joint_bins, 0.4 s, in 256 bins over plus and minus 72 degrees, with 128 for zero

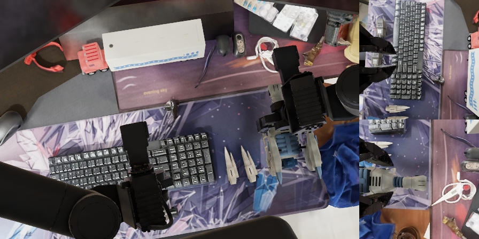R joints 100 -115 -75 -119 -147 28 -65, 317 -225 76, 1 0 -100, 1 -100 0, 63. L joints -99 38 -132 -151 145 -32 73, 241 91 124, 21 1 -98, 4 -100 0, 29. Camera 167 36 1088, 19 -3 -98, -17 -99 0

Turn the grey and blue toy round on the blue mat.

130 126 129 130 131 127 130 51 128 128 128 128 128 128 128 69
